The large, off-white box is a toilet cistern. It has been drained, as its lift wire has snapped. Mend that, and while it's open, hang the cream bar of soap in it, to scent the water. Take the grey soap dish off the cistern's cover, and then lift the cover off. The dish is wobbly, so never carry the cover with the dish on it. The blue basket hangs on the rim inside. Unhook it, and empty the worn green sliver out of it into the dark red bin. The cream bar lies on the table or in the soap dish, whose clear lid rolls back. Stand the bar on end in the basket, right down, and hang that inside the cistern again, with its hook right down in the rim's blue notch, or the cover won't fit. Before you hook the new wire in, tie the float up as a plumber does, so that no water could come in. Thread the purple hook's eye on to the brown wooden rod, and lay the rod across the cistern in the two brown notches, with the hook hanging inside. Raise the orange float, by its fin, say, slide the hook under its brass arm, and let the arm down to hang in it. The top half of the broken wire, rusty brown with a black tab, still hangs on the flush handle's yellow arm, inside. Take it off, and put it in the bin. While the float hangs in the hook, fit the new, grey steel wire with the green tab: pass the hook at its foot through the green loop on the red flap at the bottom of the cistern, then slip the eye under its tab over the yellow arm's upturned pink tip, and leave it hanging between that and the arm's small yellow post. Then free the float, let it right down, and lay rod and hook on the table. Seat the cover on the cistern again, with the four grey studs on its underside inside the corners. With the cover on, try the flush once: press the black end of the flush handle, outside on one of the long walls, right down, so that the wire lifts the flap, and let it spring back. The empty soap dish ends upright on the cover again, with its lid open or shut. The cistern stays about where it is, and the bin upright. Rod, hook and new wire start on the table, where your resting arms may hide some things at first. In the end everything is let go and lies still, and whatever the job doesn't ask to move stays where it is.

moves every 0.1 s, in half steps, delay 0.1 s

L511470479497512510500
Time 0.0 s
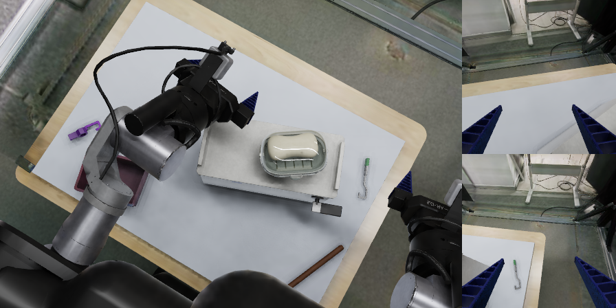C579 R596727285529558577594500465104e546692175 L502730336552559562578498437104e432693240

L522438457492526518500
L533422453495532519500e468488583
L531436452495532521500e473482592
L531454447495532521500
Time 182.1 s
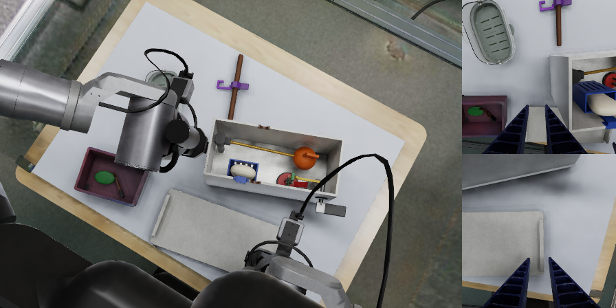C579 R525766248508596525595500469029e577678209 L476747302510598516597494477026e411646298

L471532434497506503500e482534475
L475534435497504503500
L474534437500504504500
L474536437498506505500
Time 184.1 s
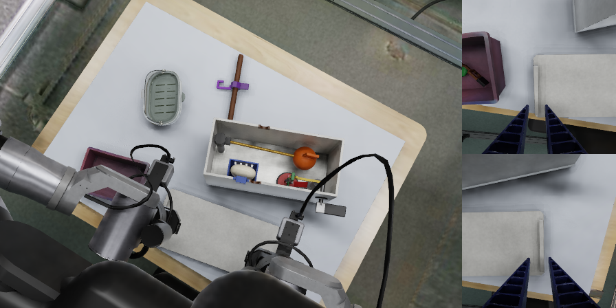C579 R525766248508596525595500469029e577679209 L462766270504599513595500468026e407664285

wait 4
R503518501 L501518502
R506532504 L500532506
R506532504500502500500 L498532507
R502524506 L500526504
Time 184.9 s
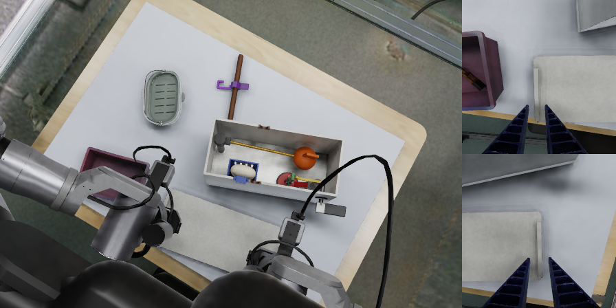C579 R526771249508597525595500468029e576679208 L462770271504599513595500468026e408665284

R501520504 L501520502
R500512504 L501514502
R498510505 L501512502
R496512506 L501512502
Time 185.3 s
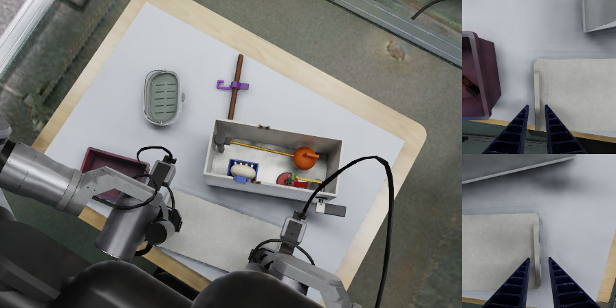C579 R527774249508597525595500467029e575680208 L462774272504599513595500468026e409667283

R498512505 L501514502
R498512505 L501514502
R498510505 L501512502
R497506503500500500471 L500506500500502500475
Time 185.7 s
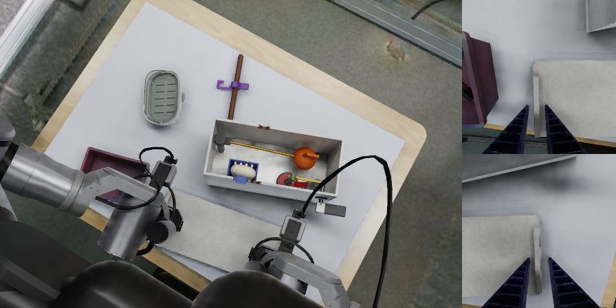C579 R528777250508597525595500467029e575680208 L462777272504599513595500468026e410668283

R496502501500500500471 L500502500499502498475
R494498502500500500485 L502500499499500498489
R498500501500500500492 L498500501500500500494
R498500501500500500492 L498500501500500500493
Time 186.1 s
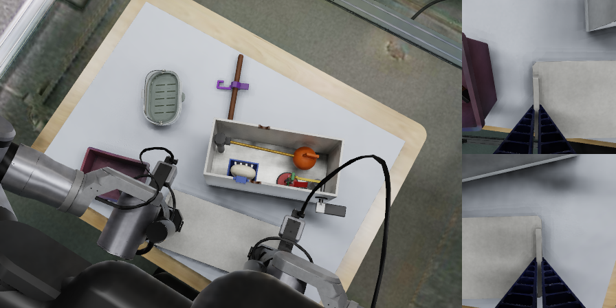C579 R527777250508597525595500467008e574680209 L462777272505599513595500467008e409667283

R498500501500500500492 L498500501500500500493
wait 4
R498464501 L498464501
R499428503 L498430501
R505404509 L505406507
R506398510 L505398509
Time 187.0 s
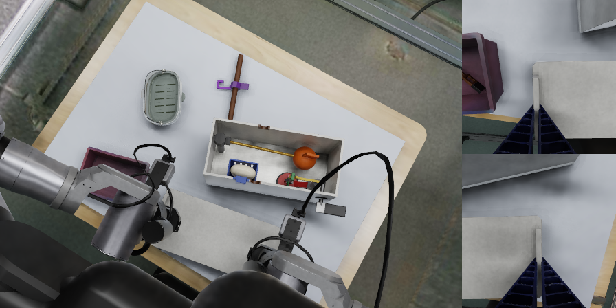C579 R527768250508597524595500468008e577678209 L462768272505599513595500467008e407664285

R507392512e524480508 L509390512
R509388512e520478512 L509388512e483454517
R517392523 L516394520e492458518
R524396536500496500492 L523400527500498500493
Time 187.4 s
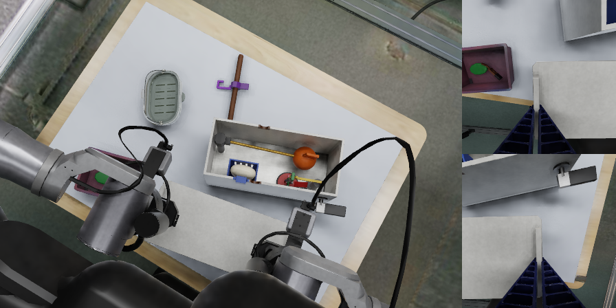C579 R528746251508597523595500468008e581673212 L463746273504599512595500468008e404654289

R536434555499494498492 L533438541497496499493
R541470563499494498492 L536474548497494499493
R544486565497496499492e526448529 L538490550497492499493
R531490542e520454524 L528494534
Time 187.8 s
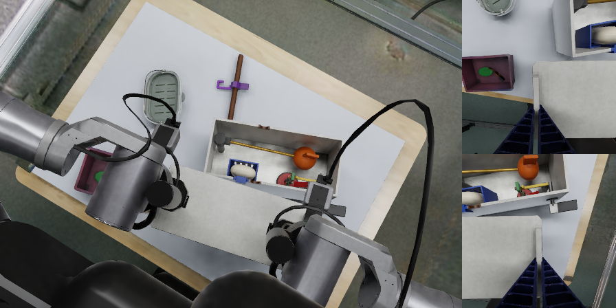C579 R534735261507597521596499472008e585666218 L469736280504600509596499471008e407648294

R532492545499496498492 L528498534499496498493
R536498550496494500492 L531500537496494500493
R547496566497496499492 L541500551497494499493
R532496544 L527500532e517514504
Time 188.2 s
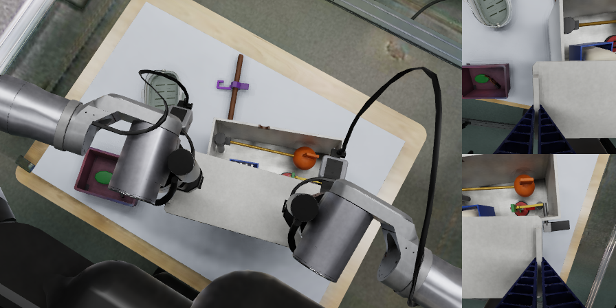C579 R541735271507598519597498476008e588659223 L475736287504600507597498475008e411649297

R532496544498498501492 L527498532497496499493e516514502
R538498554496494501492 L533500537496494500493
R543494563497496499492 L538500548497492499493
R529496542 L525500533
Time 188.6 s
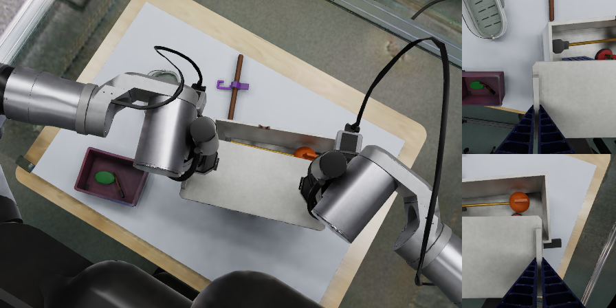C579 R548734280506599516598498480008e588656226 L481736294504600504598497478008e416651298

R522496536499498498492 L519498527498496501493
R522496535 L519498523496496500493
R522496535500498500492 L520498524
R519498527 L516500520500496500493
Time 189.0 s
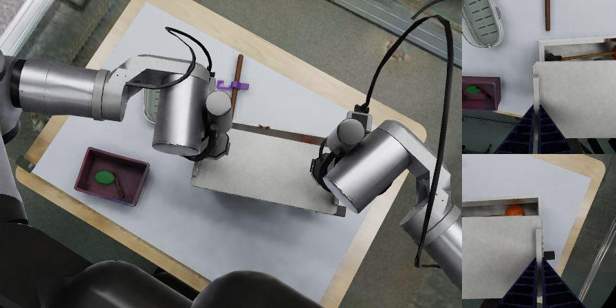C579 R553734287506599515598497482008e586654229 L485736300504600502598497481008e420652300

R517496521500498500492 L513498517
R512496519 L509498514498498501493
R509496518 L509498512
R508496516500500500492 L506498510
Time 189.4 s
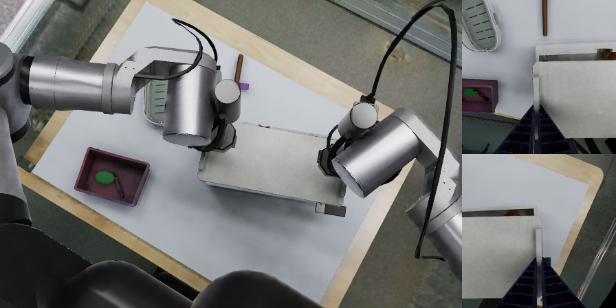C579 R556734291505599514599497483008e585653231 L488736302503600502598497483008e423653301

R508496514500498500492 L505498509
R510496515 L508498510499498498493
R509496512 L505498509
R505496509 L504498505
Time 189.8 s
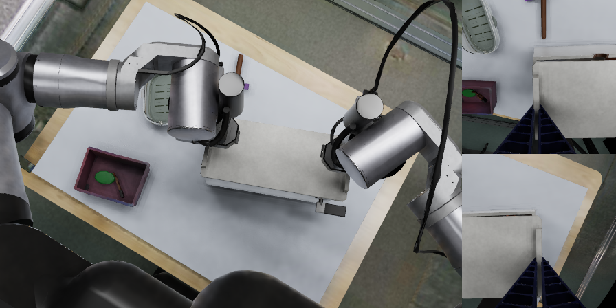C579 R557734293505599514599497484008e584652232 L489736304504600501599496484008e424653301

R502498506
R501498504
R501496504
R501496504
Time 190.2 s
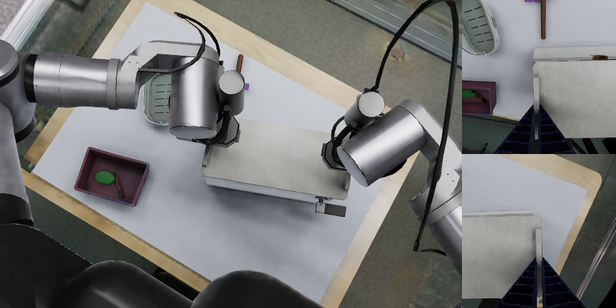C579 R557734294505599514599497484008e584652233 L489736304504600501599496484008e424653301

R501496504
R501498504
R501498504
R501498504
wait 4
R501512502 L497516499
R499526503 L497530499
R493522498 L490524497
R487510501 L487510499
R493512503500500504492 L490504502500500506493
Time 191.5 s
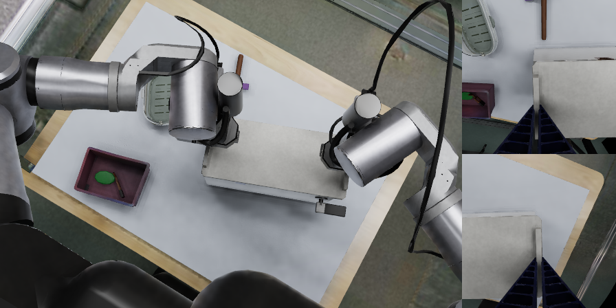C579 R557737294505599514599497484008e582654233 L489740305504600501599496484008e424654300

R498518501498500507492 L496502500501500508493
R501514497
R501506504 L500502504
R504502509 L504502509
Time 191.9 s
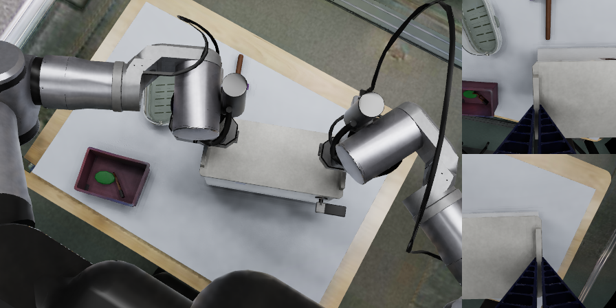C579 R556740295502599514599500485008e582655232 L488740305501600502599499485008e425654301

R504506505510500498492 L502506506509502501493
R501510497520500497492 L500510500519502499493
R500510494516500498492 L499512492518502497493
R499510492508500499492 L499512492510502498493
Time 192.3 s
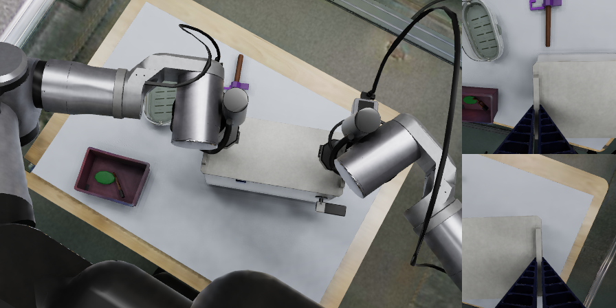C579 R557741296504597523599500484008e584656229 L489741306502599512599500485008e425655300

R500510494506500500492 L497512493
R500508496 L498508494
R500504496 L498504494
L499502496
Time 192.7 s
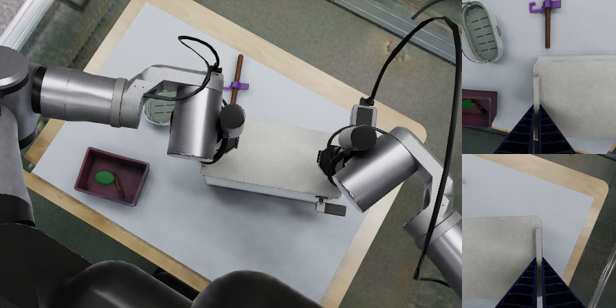C579 R556742295504597526599500484008e586657227 L488742306502599513599500484008e425656299

L499502496
L499502496
L499502496
L499502498
hold
R500500500500500500518 L499502498502500499519
R500500500500500500518 L499502498502500499519
R500500500500500500514 L499502498500500500514
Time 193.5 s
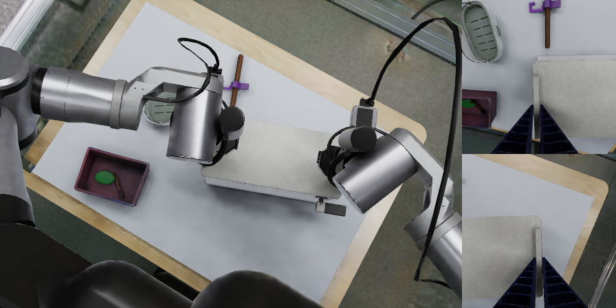C579 R556742295504596526599500484017e586657227 L488742305502599514599500484018e425656299

hold
hold
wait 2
R504472477498500507500 L490468506498498501500
R509444456499500513500 L479436508496498500500
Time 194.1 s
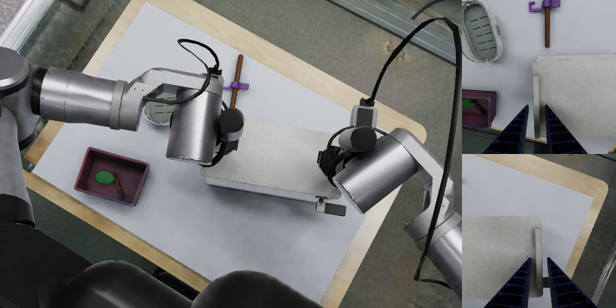C579 R557741294503597526599501484025e587657225 L488742305502599513599500484026e424655299

R516462447499500520500 L472458532496496495500
R515492443497498525500 L464502546492496495500
R517506449495498521500 L458520546490492497500
R516506453498500522474 L465528550492490497500
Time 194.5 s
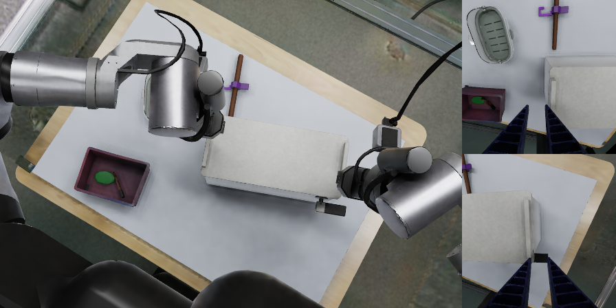C579 R560736283489597524598515485025e596654214 L482737311505600508599497486026e418650300

R514510447499500524474 L468538551492492497500
R517514450497500520488 L469538548493492498500
R503524473499500513500 L475540546491492499500
R495536491 L480544544491492499500
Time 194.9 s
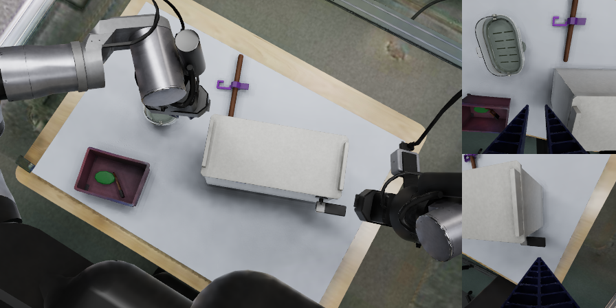C579 R563739274474594522595529485000e601653203 L476744320507600502599494491026e416650298

R488536496e485530495 L480540542493492498500e517530494
R490524495e488522496 L488522526496494500500e510520494
R494518500 L488520520496494500500
R493518503 L491520523495496498500
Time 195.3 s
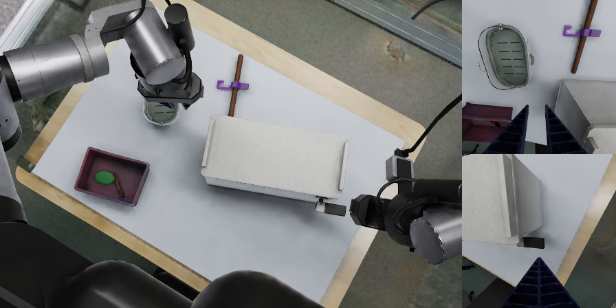C579 R561745273473594522594530485000e599657202 L473751327507600497600493495026e419655298

R491520499 L490518525
R494516500 L493514522
R494514500 L495510515497498499500
R494510500 L496508512
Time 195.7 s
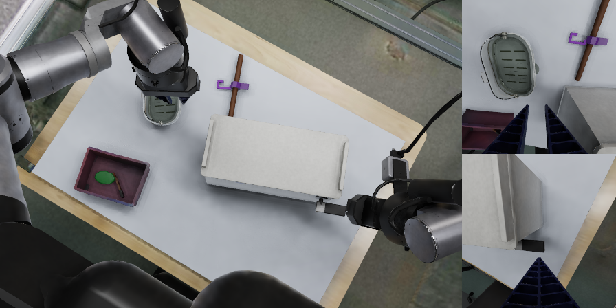C579 R561748273473594522594530485000e598659202 L471755331508600495600492497026e422657298

R494510500 L496508512498498501500
R496510501 L498508511497498499500
R496510500 L498506511
R496510500 L496506512500496500500
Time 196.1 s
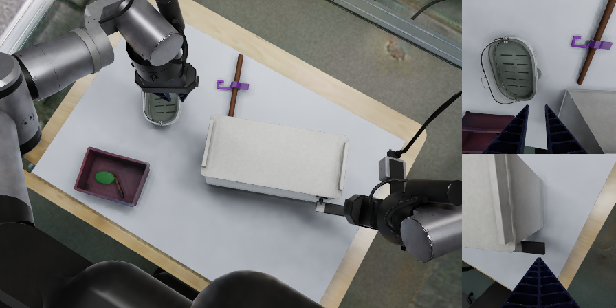C579 R560750273473594522594530485000e597660203 L470757333508599493600491498026e424658298

R496506500 L500502506
R496502500
hold
hold
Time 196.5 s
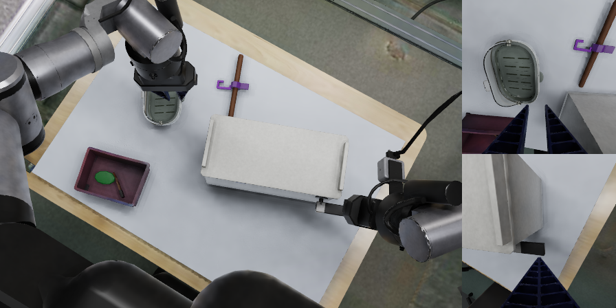C579 R560750273473594522594530485000e596661203 L469758334508599493600492500026e425659298

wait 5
R496512501 L502522499
R494522502 L502540499500502500500
R494524502 L499544496
R498516501 L496526500
R498514501 L498522501
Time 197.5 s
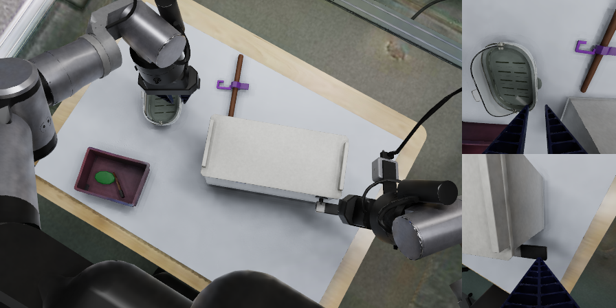C579 R558754273473594522594531485000e595663204 L471764333509599493600491499026e429662297

R498516501 L498524501
R498514501 L497520497
R498512501 L496516500
R498512501 L497516499
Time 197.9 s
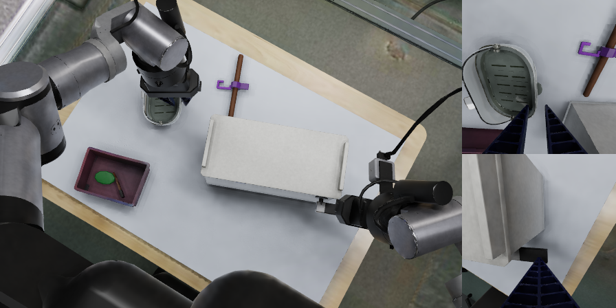C579 R557757274473594522594531485000e594664204 L471767333509599493600491499026e431663297

R497512499 L497516499
R499508498 L496510500
R497508499 L496504500
R497510499
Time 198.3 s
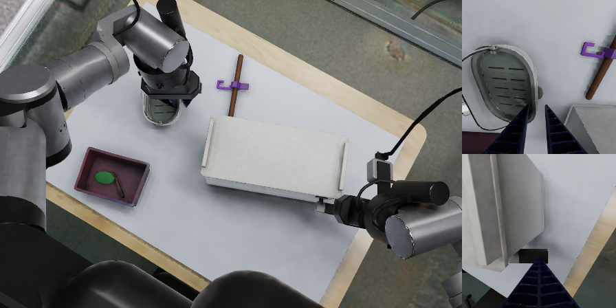C579 R557758274473594522594530485000e593665205 L471770333509599493600491499026e433665296

R497510499
R497510499
R497508499
R500500500 L500500500
